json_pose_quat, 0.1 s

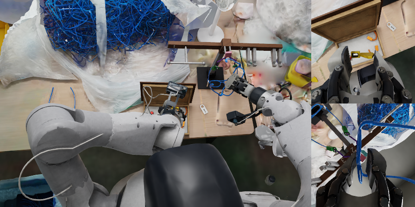R 435 -208 312, 67 52 -53, 0 72 70, 18. L 361 -12 220, 62 -17 -76, -31 -95 -4, 42. Camera 45 54 1144, 34 0 -94, 2 -100 0
{"right": {"position": [0.435, -0.208, 0.312], "rotation": [0.331, 0.137, 0.865, 0.351], "gripper": 0.018}, "left": {"position": [0.361, -0.012, 0.220], "rotation": [0.034, 0.926, -0.154, 0.343], "gripper": 0.042}}

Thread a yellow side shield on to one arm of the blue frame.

{"right": {"rotation": [0.332, 0.137, 0.865, 0.351], "gripper": 0.000}, "left": {"position": [0.356, -0.015, 0.258], "rotation": [0.062, 0.902, -0.229, 0.360], "gripper": 0.000}}
